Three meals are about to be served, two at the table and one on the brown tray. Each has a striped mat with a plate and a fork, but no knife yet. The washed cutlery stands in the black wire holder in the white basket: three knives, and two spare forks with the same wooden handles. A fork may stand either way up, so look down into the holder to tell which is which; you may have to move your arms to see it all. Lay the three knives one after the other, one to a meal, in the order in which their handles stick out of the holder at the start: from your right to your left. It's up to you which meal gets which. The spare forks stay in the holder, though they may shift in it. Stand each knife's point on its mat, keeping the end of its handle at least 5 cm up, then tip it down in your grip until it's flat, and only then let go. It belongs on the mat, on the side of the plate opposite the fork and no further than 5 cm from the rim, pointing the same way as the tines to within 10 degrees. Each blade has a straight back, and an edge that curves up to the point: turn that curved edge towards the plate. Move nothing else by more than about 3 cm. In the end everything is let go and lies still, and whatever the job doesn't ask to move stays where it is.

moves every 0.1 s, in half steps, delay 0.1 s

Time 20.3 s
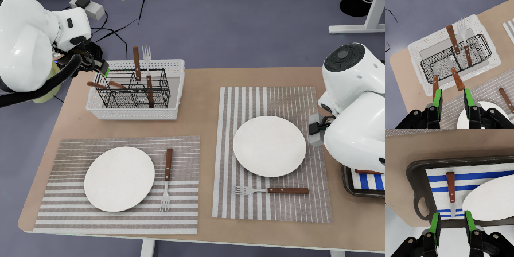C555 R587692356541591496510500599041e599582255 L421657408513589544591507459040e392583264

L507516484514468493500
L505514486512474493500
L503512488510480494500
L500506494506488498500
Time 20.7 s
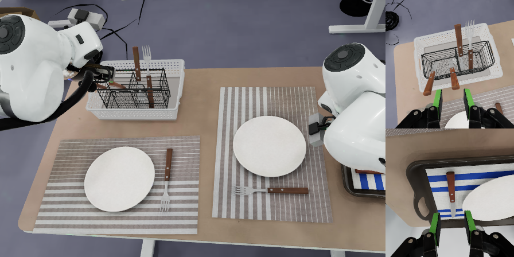C555 R587692356541591496510500599041e599582255 L423659406508585552597505476040e391583259

L502504494506490498500
L504506492506486496500
L504510490508484494500
L504510490508484494500
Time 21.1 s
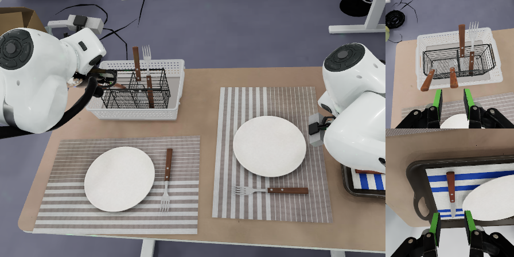C555 R587692356541591496510500599041e599582255 L424661404505582557599503486040e392583257

L502504496506490496500
hold
hold
hold
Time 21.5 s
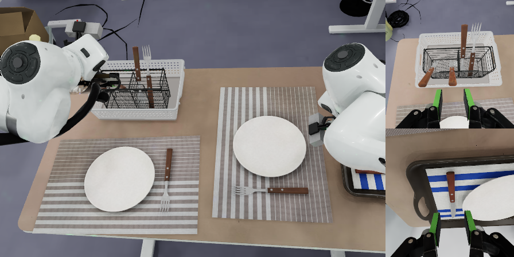C555 R587692356541591496510500599041e599582255 L424661403504580559600501491040e393583256

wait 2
L501514512
L503524520
L505528522
L503520518
L501512512
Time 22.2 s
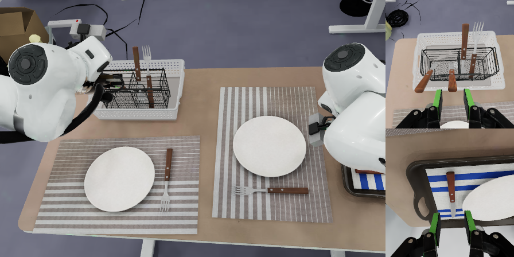C555 R587692356541591496510500599041e599582255 L424666406505580559600501491040e394583260

L501512512
L503512512
L500512510
L500510510
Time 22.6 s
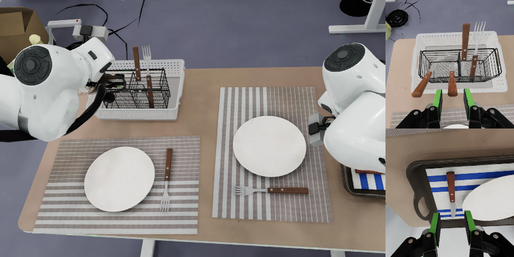C555 R587692356541591496510500599041e599582255 L424668408505580559600501491040e395583263

L500508508
L502504506500500502460
L500502504500500502460
L500502502500500500463
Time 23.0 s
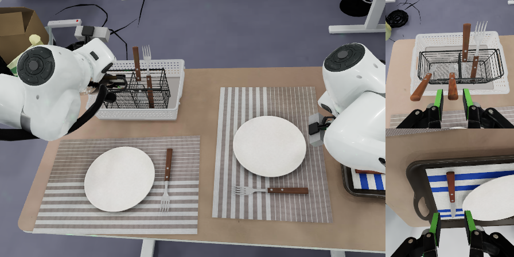C555 R587692356541591496510500599041e599582255 L425670409504580559600502491027e395583265

L500502502500500500473
L500502500500500500482
L500502500500500500483
L500502500500500500483
L499462474
L496422448
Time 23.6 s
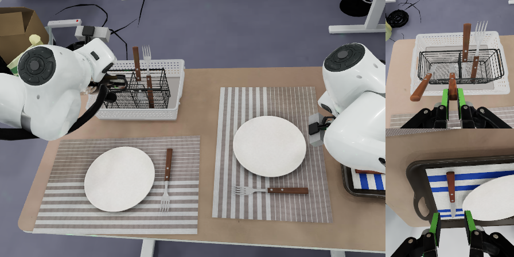C555 R587692356541591496510500599041e599582255 L425668409504580560600502491017e394584260

L494392426
L494400424
L499414436
L499412436
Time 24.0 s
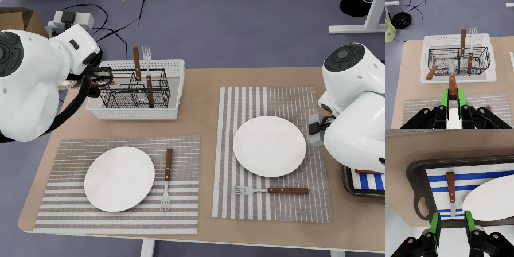C555 R587692356541591496510500599041e599582255 L423647395504580560600502491017e389585243

L497404434
L497402436
L500446464
L502488490
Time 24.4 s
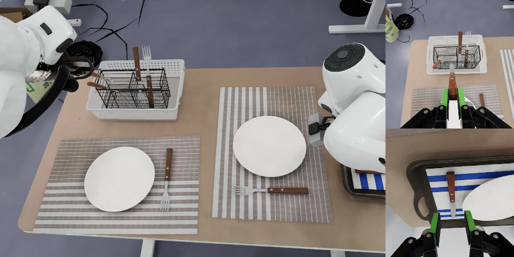C555 R587692356541591496510500599041e599582255 L422628383504580560600502491017e386588231

L504514506
L502504506
L500494498
hold
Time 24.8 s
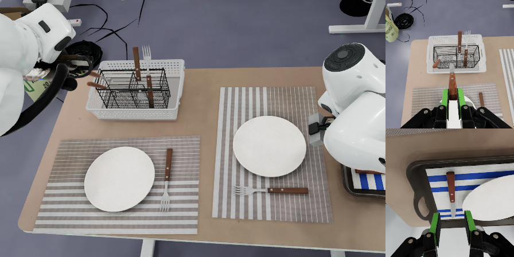C555 R587692356541591496510500599041e599582255 L423630384504580560600502491017e386589231

hold
hold
L496506498496500500490e500500502
L482520497488498503490e504496510
L464540496478496505490e511492521
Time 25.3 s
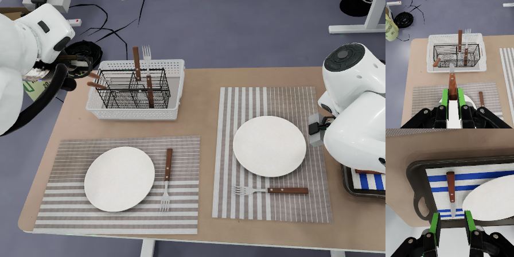C555 R587692356541591496510500599041e599582255 L422631383503582558600502491017e386588232

L450554492468494508490e516488533
L441564483460494510490e518486541
L434566469454494510490e520486545
L432566457450494506490e520486549
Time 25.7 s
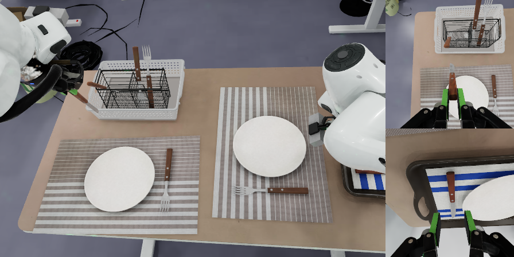C555 R587692356541591496510500599041e599582255 L409645378495595532600507495017e389586239

L433562447448496502490e519488553
L441552441448496500490e515490555
L449540438448496498490e513492555
L459528438452498496490e511494554
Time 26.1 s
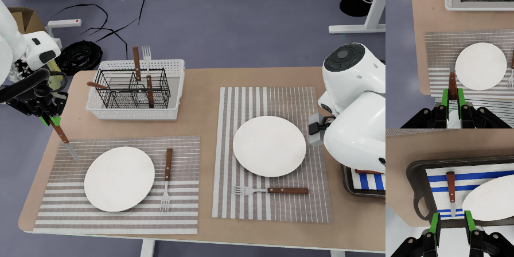C555 R587692356541591496510500599041e599582255 L396657365493600494600507496017e392584249

L467518443458498492490e508496548
L476510451466498492490e506498538
L484504463474500493490e503500530
L491502480486500497490e501500518
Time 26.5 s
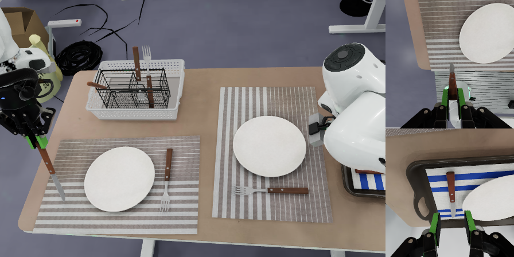C555 R587692356541591496510500599041e599582255 L390660354498595468600500496017e393583257

L498500494e500500508
hold
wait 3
L502528500
L502558498
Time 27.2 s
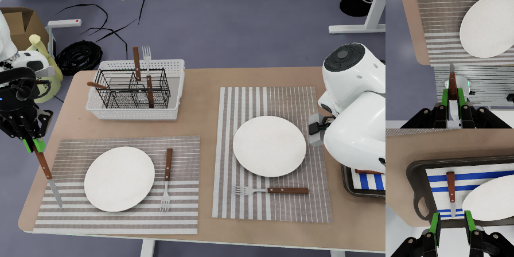C555 R587692356541591496510500599041e599582255 L390661353499594466600500496017e394583258

L502568500
L502552502
L501522514
L501514524504500500490
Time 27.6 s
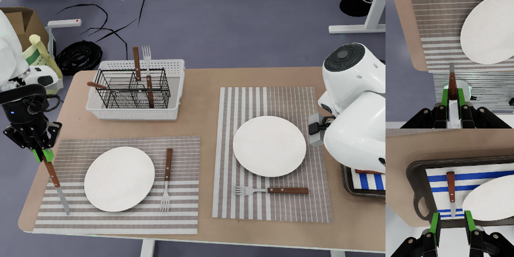C555 R587692356541591496510500599041e599582255 L390671353499594466600500496017e394583259

L502518538510500500490
L502526546514500499490
L502534550520500499490
L503542556524500499490
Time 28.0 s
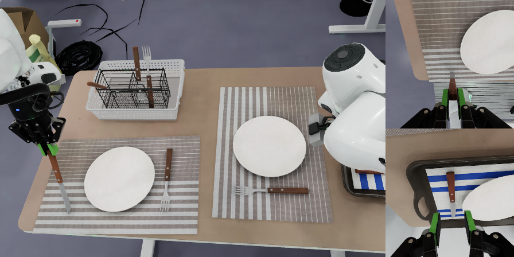C555 R587692356541591496510500599041e599582255 L391675362499597475600500496017e394583261

L503548554526500499490
L502548548524500499490
L502552544524500499490
L502556542526500499490
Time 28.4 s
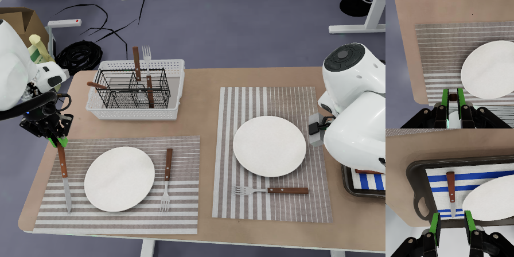C555 R587692356541591496510500599041e599582255 L391683373500600493600500496017e394583262

L502560540526500499490
L502562536524500499490
L502564532524500499490
L501564530524500499490
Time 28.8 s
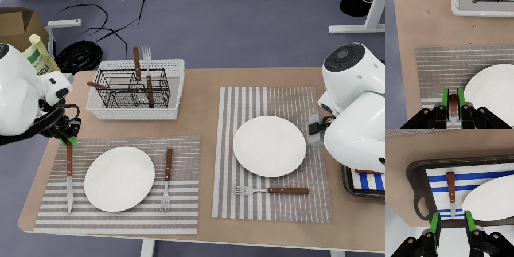C555 R587692356541591496510500599041e599582255 L391695381500599511600500496017e394583264

L503564524526500499490
L503560520524500499490
L503542512516500499490
L500534508512502497490
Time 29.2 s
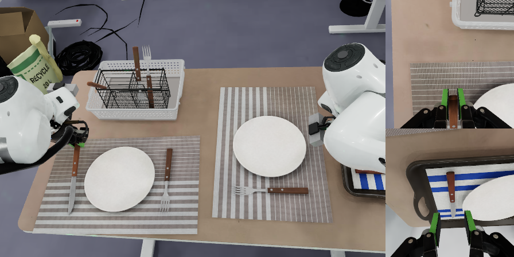C555 R587692356541591496510500599041e599582255 L392706385501597526600500496017e394584268

L500528508512502499490
L500534506512500499490
L502532504508500500490
L502518506
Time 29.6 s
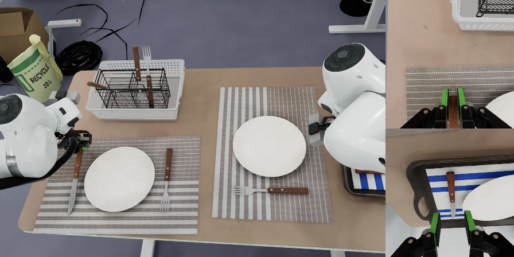C555 R587692356541591496510500599041e599582255 L392711386501595532600500496017e394584271

L502512504
L502514502
L500518504
L500520504
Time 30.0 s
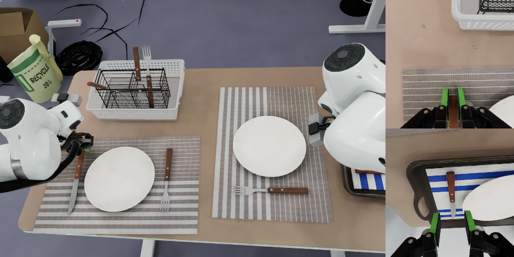C555 R587692356541591496510500599041e599582255 L392714386502594533600500496017e395585274

L500516502
L502510502
L500506502
L500504502
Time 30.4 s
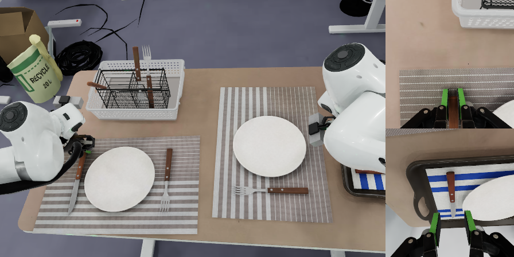C555 R587692356541591496510500599041e599582255 L392716387502594533600500496017e395585276

hold
hold
hold
hold
hold
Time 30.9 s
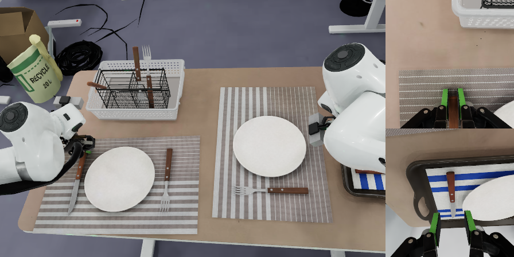C555 R587692356541591496510500599041e599582255 L392716387502594533600500496017e395585276

hold
hold
L500498500502500500523
L500498500502500500523
